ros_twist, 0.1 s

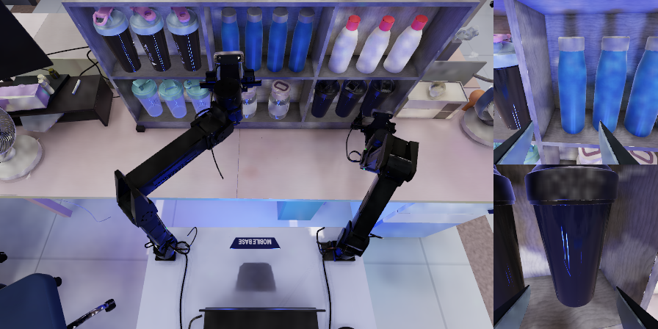R 521 -483 106, 98 -20 -2, -20 -98 0, 83. L 444 76 425, 100 5 0, 5 -100 0, 61. Camera -162 25 952, 47 1 -88, 0 -100 -1

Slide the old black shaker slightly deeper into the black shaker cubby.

right_twist: {linear: {x: -0.087, y: 0.017, z: 0.029}, angular: {x: 0.00, y: 0.00, z: 0.00}}
right_gripper: {position: 0.084}
left_twist: {linear: {x: 0.000, y: 0.000, z: 0.000}, angular: {x: 0.00, y: 0.00, z: 0.00}}
left_gripper: {position: 0.062}
